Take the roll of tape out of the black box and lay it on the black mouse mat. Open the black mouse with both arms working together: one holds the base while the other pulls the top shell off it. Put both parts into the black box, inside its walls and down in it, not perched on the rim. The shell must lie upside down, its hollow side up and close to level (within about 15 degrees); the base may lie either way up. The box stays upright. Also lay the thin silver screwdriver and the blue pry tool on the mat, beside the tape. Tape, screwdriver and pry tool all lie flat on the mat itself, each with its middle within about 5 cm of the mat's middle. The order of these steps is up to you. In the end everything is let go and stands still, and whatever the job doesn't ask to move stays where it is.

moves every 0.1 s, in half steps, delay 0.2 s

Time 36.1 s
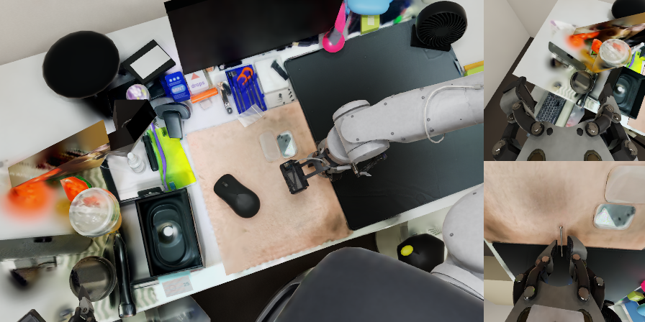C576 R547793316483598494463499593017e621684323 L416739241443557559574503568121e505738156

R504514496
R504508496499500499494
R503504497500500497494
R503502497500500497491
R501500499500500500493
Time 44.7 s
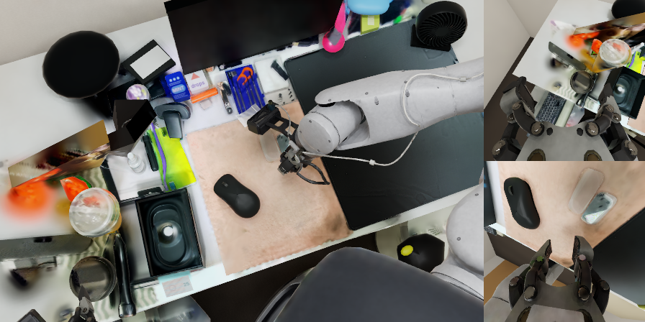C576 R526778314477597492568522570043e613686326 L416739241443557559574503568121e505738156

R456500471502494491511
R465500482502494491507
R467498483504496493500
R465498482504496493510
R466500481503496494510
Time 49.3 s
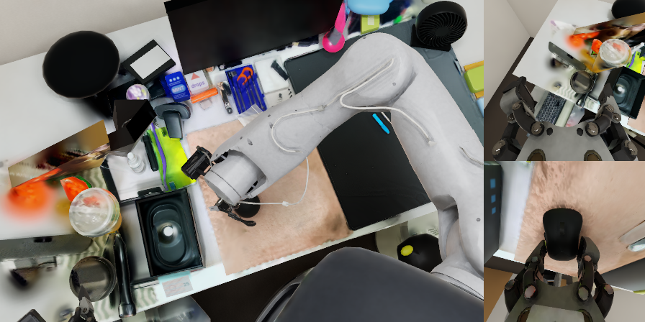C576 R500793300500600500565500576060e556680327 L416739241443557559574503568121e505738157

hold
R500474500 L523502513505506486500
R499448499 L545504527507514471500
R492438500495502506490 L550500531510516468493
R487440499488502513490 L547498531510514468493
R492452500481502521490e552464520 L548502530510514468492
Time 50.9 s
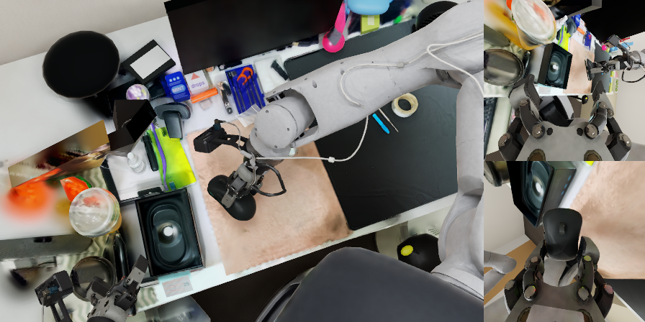C576 R497767295459581458554559561060e588673333 L451742261516558580568435534098e493737162

R497468503473506524490 L553508528508516467495
R496468502474504525490 L553506531508516467493
R496468502474504525490 L556502534508516467500e484496512
R496468502476504524490 L553502534508516467494e478494507
R496470502474504523490 L551508530505516467500
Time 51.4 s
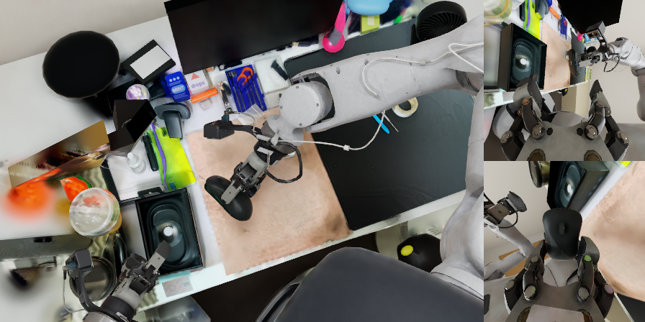C576 R496758293441556442538583542060e598678332 L465742269544541580547414519089e490736165

R496468499473504524490 L551504533508516467494
R497472500476504524490 L553500537511516467500e486496525
R497474500477504522490 L547500537508514470495e478492518
R496478499481502518490 L541506529503512479500
R497482497485502514490 L534502525505510483500
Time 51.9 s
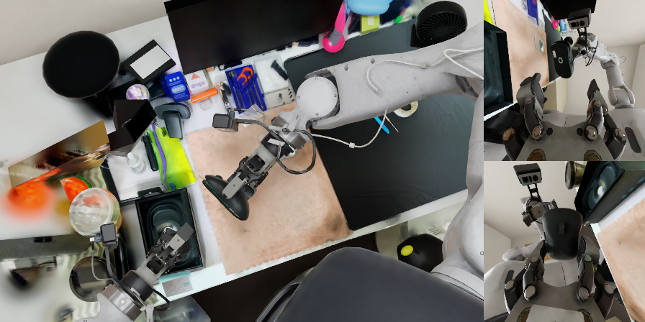C576 R495749292430526433518597519060e600682331 L478742278564518575521402506080e487736170

R497490500492502509490e503516497 L521500516504506490500e480494504
R497492500493500507490e501516496 L515500513502504491500e471490496
R497488500492500509490 L516504512501506493500
R497490500493502507490 L518502513500506492500
R497492500495502506490 L515498511501504493500
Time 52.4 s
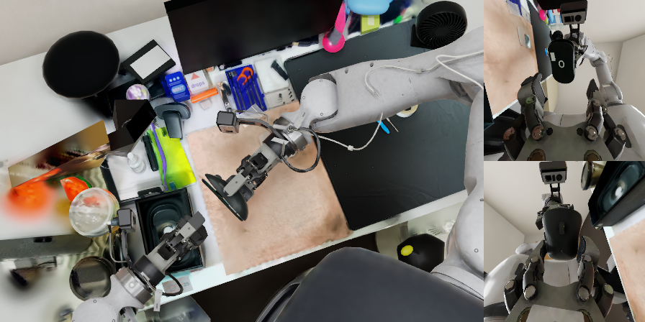C576 R495745291427510432507600507060e599686330 L485743283570507571508400502078e483734173

R496490502495500506490 L512498511503504494500e476490497
R496490502495500506490 L513500509503504494500e469488496
R496492502495500506490 L512506508498504496500
R497492500495500506490 L512504508500504494500
R497494500 L507498507
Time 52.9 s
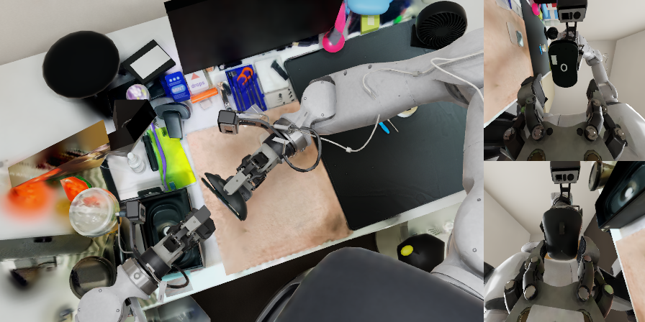C576 R494743291427503432503600502060e599688330 L488742286573502569502400500078e480733174

R499496501e507510495 L503498503e486494495
R497496503e508508497 Le485494492
R499498504 L501504499
hold
hold
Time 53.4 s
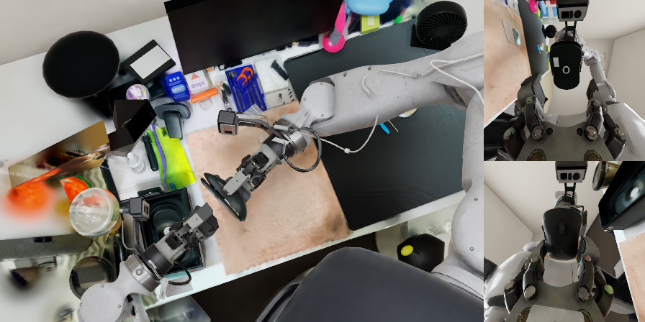C576 R494742291427500432501600500060e599689330 L489742287574500568500400500078e478732175

hold
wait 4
L508500510
L515500516
L518498519
L514498515
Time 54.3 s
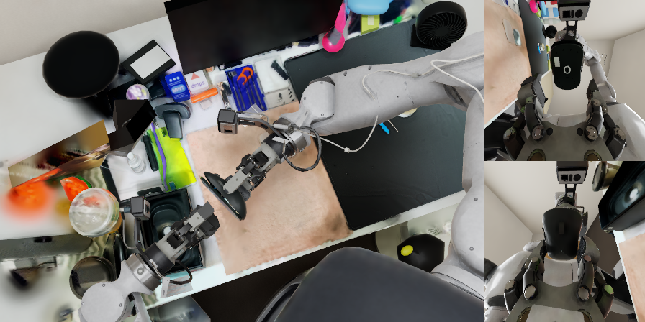C576 R494742291427500432500600500060e599689330 L490742288574500568500400500078e478732175

L511498512e487494502
L509500511e483492501
L509502508
L510502509
L509500511
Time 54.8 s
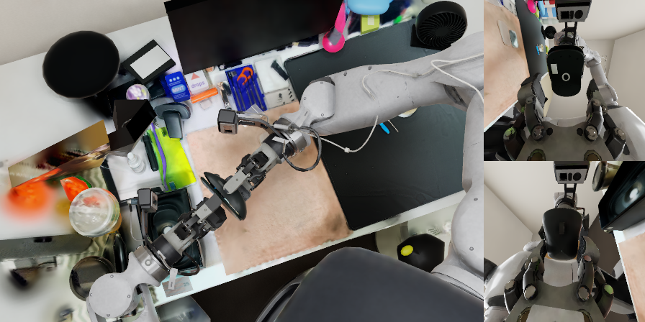C576 R494742291427500432500600500060e599689330 L493742291574500568500400500078e477731177

L507500507500500500460
L503498503500500500460
L501500501500500500460
L501500501500500500460
L501500501500500500460
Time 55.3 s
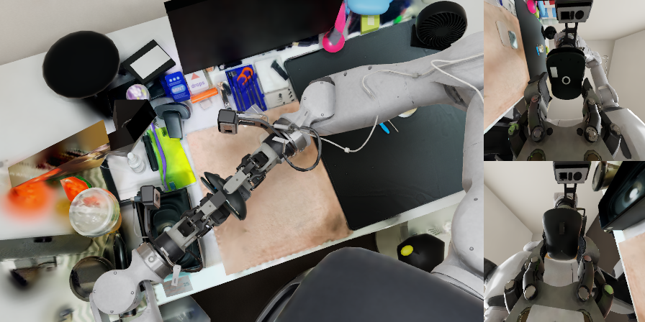C576 R494742291427500432500600500060e599689330 L494742292573500568500400500059e477731177

L501500501500500500460
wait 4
R504500504
R509500508
R519500517
R525502526
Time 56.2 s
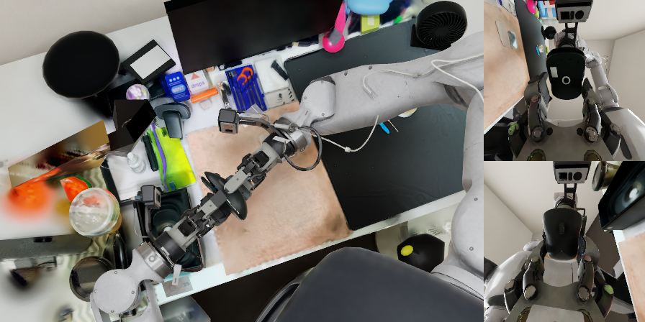C576 R495742292427500432500600500060e600689330 L495742293574500568500400500059e478731177

R527502530 L494502497
R524502524 L496500499
R520502520e521506492
R512502514e517508493
R509502511
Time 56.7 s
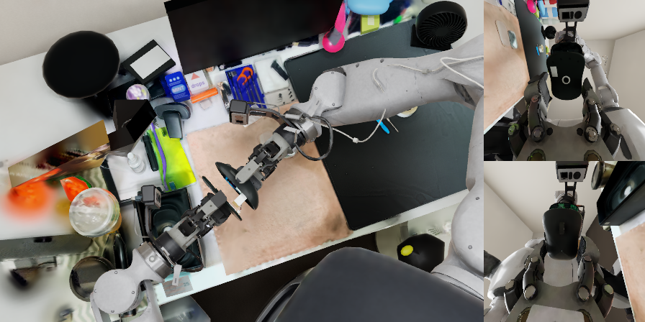C576 R500742297427500432500600500060e603688329 L494742292574500568500400500059e478731177

R510502509
R511502512
R511500512
R512500514
R511500512
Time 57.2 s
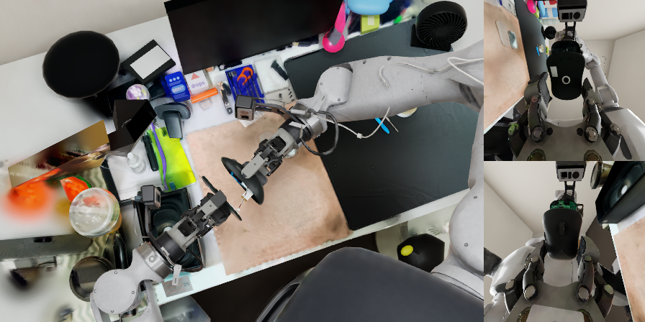C576 R503742299427500432500600500060e605689328 L494742292573500568501400500059e478731177

R506500508
hold
hold
hold
hold
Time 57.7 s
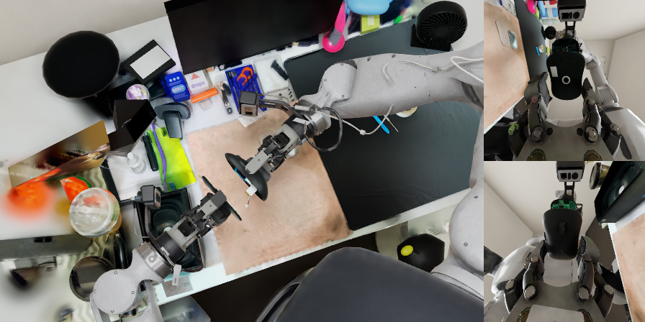C576 R504742301427500432500600500060e606688328 L494742292573500568501400500059e477731177

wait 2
L490510496494504513490
L480518490486508528490
L474518490482510535490
L475518489482512535490
L475518489484512536490
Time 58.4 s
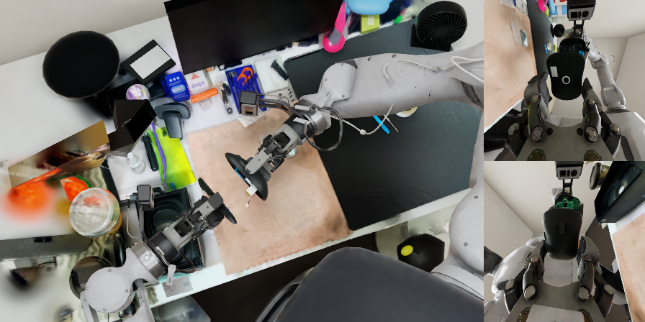C576 R504742301427500432500600500060e606688328 L491745291575518564516402509059e472728177

L474520490484510536490
L474520490482510535490e451460507
L475520489482510535490e449456508
L472520489484510536490
L474520490482512535490
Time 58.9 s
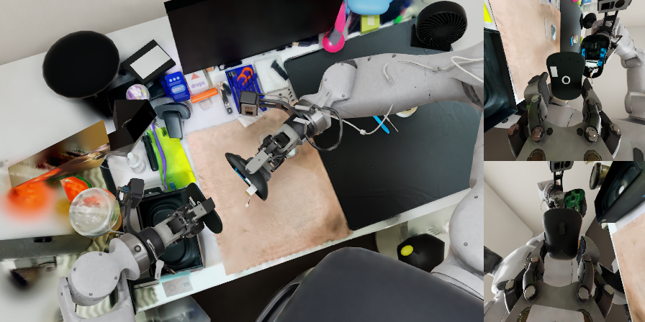C576 R504742301427500432500600500060e606688328 L485750288571547553543412521058e462721179

L474520490482512535490
L473518492482510535490
L474518490482510535490e466450523
L474518490482512535490e466446523
L471520487482512535490
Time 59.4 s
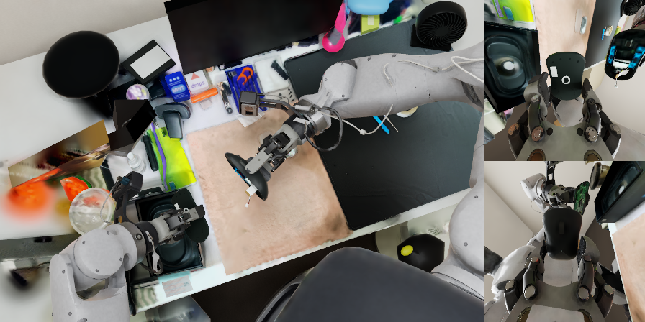C576 R504742301427500432500600500060e606688328 L477756285554577535572437529058e454710185

L470520489482510535490
L475520491482512535490
L475520491482512535490e484448536
L478520491482510535490e487444539
L474520490482512538490
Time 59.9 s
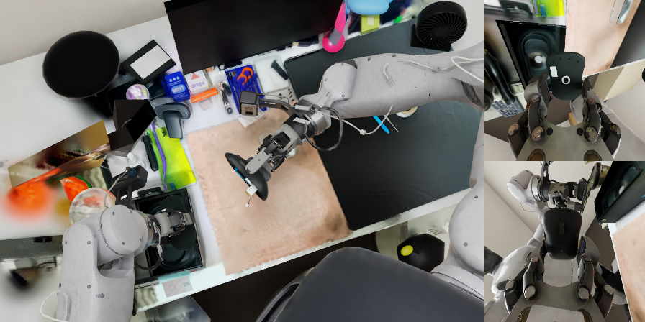C576 R504742301427500432500600500060e606688328 L470760282532593519588464530058e449701191

L478524491482512535490
L481524494482510535490
L481538494487508523490e508472536
L483552495495506512490e505484521
L480562493496502507490
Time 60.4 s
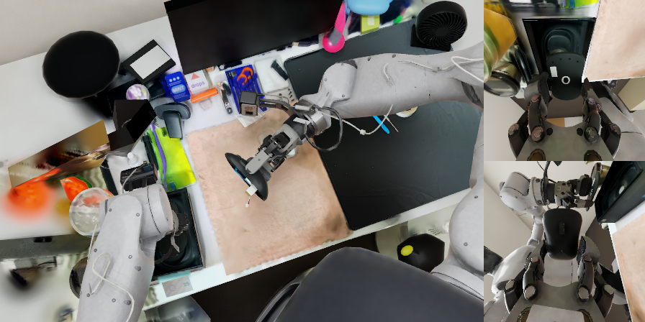C576 R504742301427500432500600500060e606688328 L465766280504600502597495525058e450692201

L494558495
L503546497
L501538499
L500534500e508502510
L500530500e505498510
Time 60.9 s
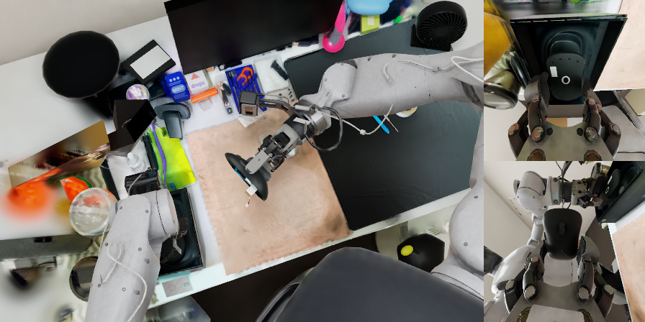C576 R504742301427500432500600500060e606688328 L462780279500600500597500524058e452693204

L497522500
L500518500
L501518499
L501512501
L501512501
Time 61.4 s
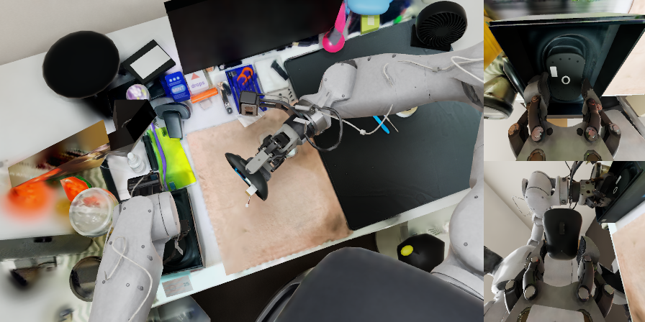C576 R504742301427500432500600500060e606688328 L462785279500600500597500524058e453694205

L501514501
L500516500
L500510500500502500514
L500506500500502500511
L500506500501500501509
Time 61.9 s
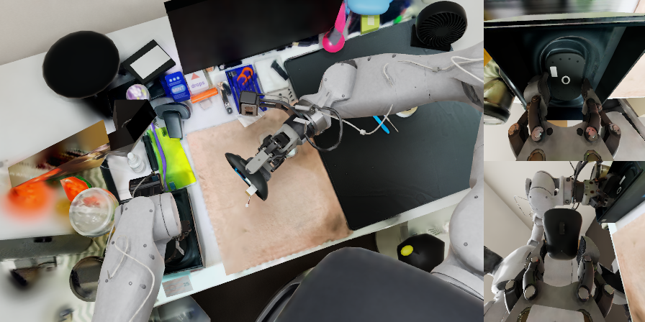C576 R504742301427500432500600500060e606688328 L462787279501600500597499524059e454695206

L499504499
L499504499e499492504
L497504497e500492506
L497504497
L497504497
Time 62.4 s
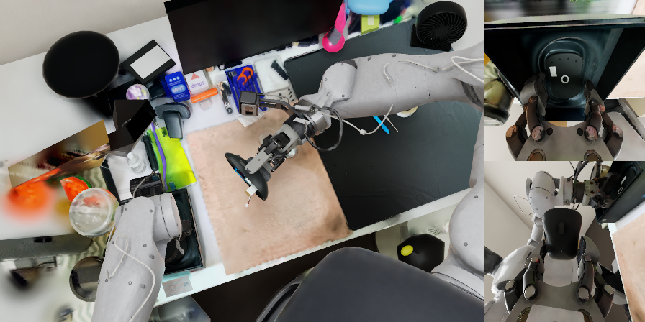C576 R504742301427500432500600500060e606688328 L463788279501600501597499524069e454694206

L497504497
L497504497
L497504497
L497504497
L497504497
L497504497
L497504497
L497504497
L497504497
L497504497
L497504497
L497476497
L497446497
L499428504
L502426507
L509436508504500496500
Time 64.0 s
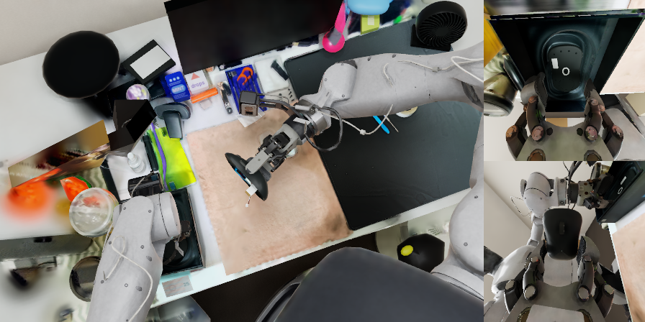C576 R504742301427500432500600500060e606688328 L462781278500600500597500524069e452691205

L513442509507498490500
L516456509512494478500
L518464510517490469500
L520474507519488466500e479508454
L525474509519490466500e483510456
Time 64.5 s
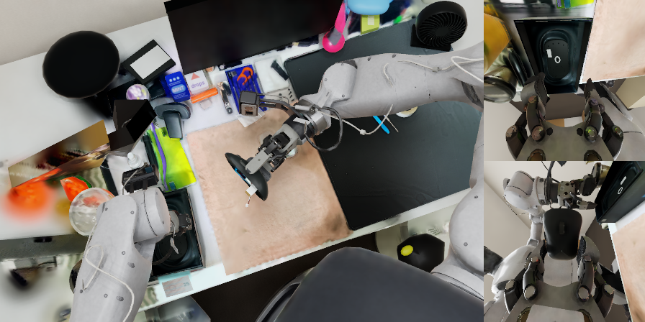C576 R504742301427500432500600500060e606688328 L466766280515599508595483527069e447687199

L523476507518490468500
L528476511519490466500
L526478510519490466500
L526476510517490467500
L526476510517490467505
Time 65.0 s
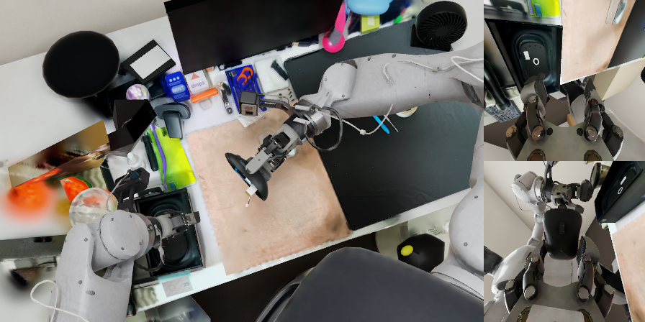C576 R504742301427500432500600500060e606688328 L474760283543586527582450529069e444692188

L528476511519490466505
L526478510519490466505
L527476508517490467500
L525476509517490467500
L525476509517490467500e524546473
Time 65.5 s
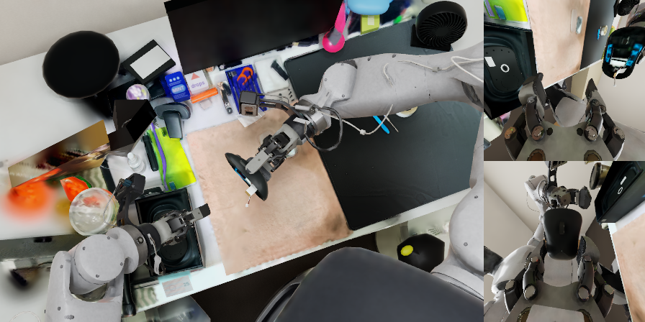C576 R504742301427500432500600500060e606688328 L481754286563564544560424525075e446701180

L525480509517488467500e527550476
L528478511518488465500
L528478511518490465500
L526480513518490465500
L532482518517490467500
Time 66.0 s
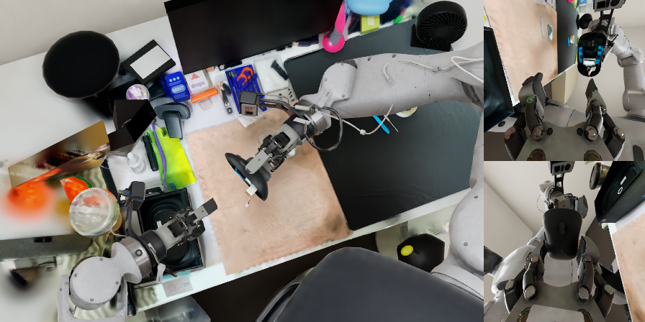C576 R504742301427500432500600500060e606688328 L487748288573537557534407516075e451710175

L540480525517492469500
L543482533514492472500
L540486536511492475500
L534490531509494481500
L527494524505498491500
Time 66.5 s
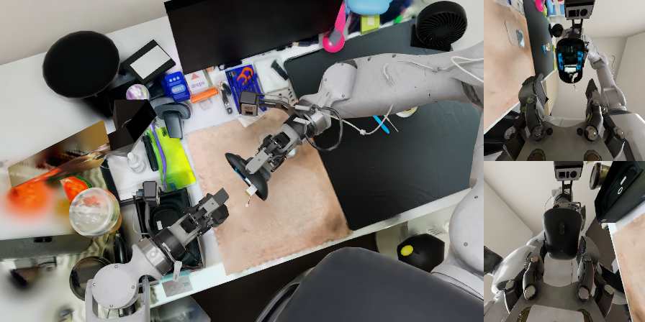C576 R504742301427500432500600500060e606688328 L496743294574507566507400503075e459719176

L521496522e521514519
L518496519e518512516
L516496515
L513498512
L509498511
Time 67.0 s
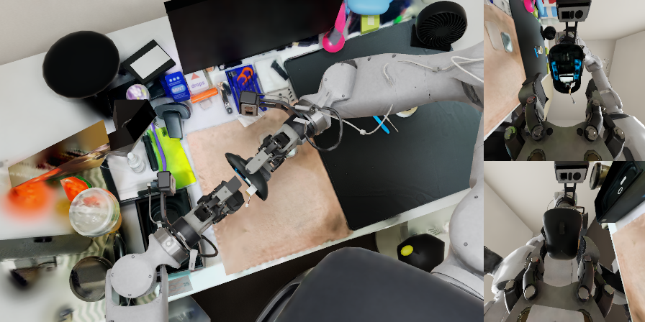C576 R504742301427500432500600500060e606688328 L502742299574501568501400500075e464722180

L510500509
L512500511
L515500511
L507500507500500500460
L503500503500500500460
